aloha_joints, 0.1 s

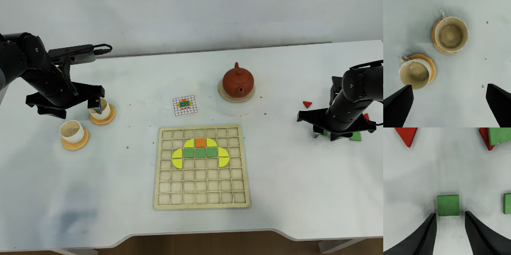R joints 10 112 -63 -3 36 15, 367 -305 15, 11 -3 -99, -26 -96 0, 34. L joints 8 108 -83 -2 59 -8, 411 288 120, 17 -2 -98, 6 -100 3, 83. Camera 20 -2 630, 54 4 -84, -3 -100 -7
[0.144, 1.890, -1.446, -0.039, 1.024, -0.143, 0.84, 0.180, 1.959, -1.093, -0.059, 0.620, 0.267, 0.34]

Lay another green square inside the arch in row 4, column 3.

[0.144, 1.890, -1.446, -0.039, 1.024, -0.143, 0.84, 0.179, 1.969, -1.098, -0.061, 0.606, 0.268, 0.35]
